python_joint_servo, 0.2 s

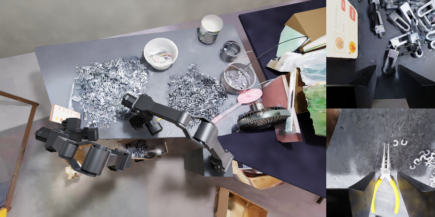R joints 60 123 93 -61 0 -63, 202 117 23, -1 -2 -100, 84 55 -2, 30. L joints 72 86 40 -36 24 69, 144 443 20, 43 0 -90, 1 -100 1, 29. Camera -1 49 860, 30 0 -95, 1 -100 1
right.servo_j([1.044, 2.152, 1.623, -1.064, 0.002, -1.101])
right.gripper.move(0.030)
left.servo_j([1.249, 1.504, 0.701, -0.626, 0.422, 1.209])
left.gripper.move(0.029)

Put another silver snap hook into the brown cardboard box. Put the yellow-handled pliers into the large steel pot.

right.servo_j([1.045, 2.155, 1.620, -1.058, 0.002, -1.101])
right.gripper.move(0.029)
left.servo_j([1.240, 1.521, 0.693, -0.601, 0.419, 1.197])
